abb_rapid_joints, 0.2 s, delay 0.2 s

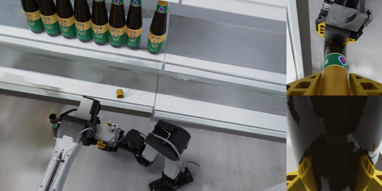R joints 31 100 12 77 -12 -24, 296 -9 107, 71 68 -18, 69 -63 36, 61. L joints -38 85 92 -76 1 79, 252 28 261, 28 -24 -93, -83 42 -36, 33. Camera -130 81 1108, 46 -30 -84, -41 -91 10
T_ROB_R: MoveAbsJ [31.1,100.2,12.1,77.5,-12.2,-23.9], vmax, fine, tool0;
T_ROB_R: g_MoveTo 61.3;
T_ROB_L: MoveAbsJ [-38.4,85.2,92.2,-75.5,1.3,79.5], vmax, fine, tool0;
T_ROB_L: g_MoveTo 32.8;

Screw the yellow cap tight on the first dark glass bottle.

T_ROB_R: MoveAbsJ [31.2,100.5,11.9,78.1,-12.9,-23.8], vmax, fine, tool0;
T_ROB_R: g_MoveTo 20.6;
T_ROB_L: MoveAbsJ [-38.1,85.2,92.2,-75.0,1.8,87.3], vmax, fine, tool0;
T_ROB_L: g_MoveTo 0.0;
